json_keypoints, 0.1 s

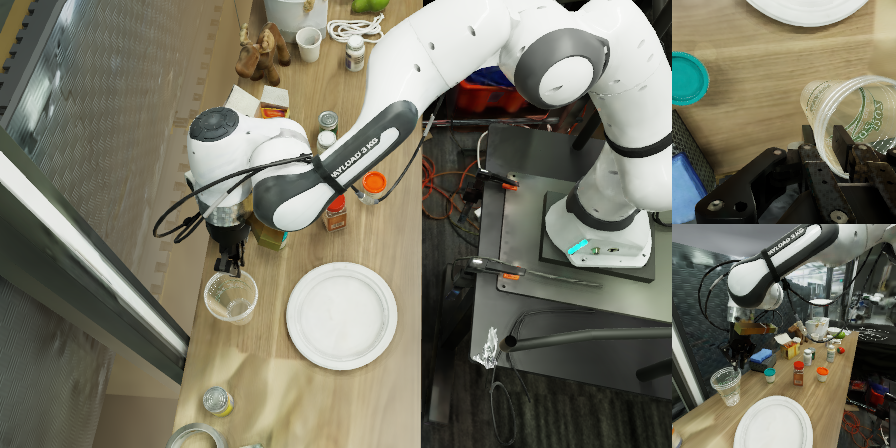R 666 305 132, -1 23 -97, -5 97 24, 18. Camera 406 638 1105, 9 -42 -90, -98 -22 0
{"arm": {"points": [667.1, 277.1, 248.4, 666.9, 287.0, 127.4, 665.0, 323.6, 136.2]}}

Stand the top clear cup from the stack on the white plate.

{"arm": {"points": [667.9, 277.5, 249.6, 667.2, 287.3, 128.5, 665.2, 323.9, 137.3]}}
